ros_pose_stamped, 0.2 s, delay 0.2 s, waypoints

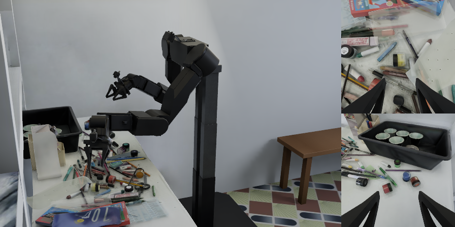R 486 -169 160, 82 38 -42, 42 -91 0, 60. L 666 457 92, 21 57 -79, 94 -33 1, 47. Base. Camera 833 1853 806, -30 -89 -34, -95 32 0
right_pose: {position: {x: 0.4856, y: -0.1688, z: 0.1601}, orientation: {x: -0.823, y: -0.184, z: -0.525, w: 0.115}}
right_gripper: {position: 0.0602}
left_pose: {position: {x: 0.6662, y: 0.4571, z: 0.0925}, orientation: {x: -0.772, y: -0.548, z: -0.267, w: 0.181}}
left_gripper: {position: 0.0466}
base: {forward: 0.0000, left: 0.0000, turn_left: 0.000}

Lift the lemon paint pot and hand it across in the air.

right_pose: {position: {x: 0.4854, y: -0.1689, z: 0.1607}, orientation: {x: -0.824, y: -0.182, z: -0.525, w: 0.116}}
right_gripper: {position: 0.0606}
left_pose: {position: {x: 0.6669, y: 0.4654, z: 0.0805}, orientation: {x: -0.767, y: -0.555, z: -0.264, w: 0.183}}
left_gripper: {position: 0.0477}
base: {forward: 0.0000, left: 0.0004, turn_left: 0.000}
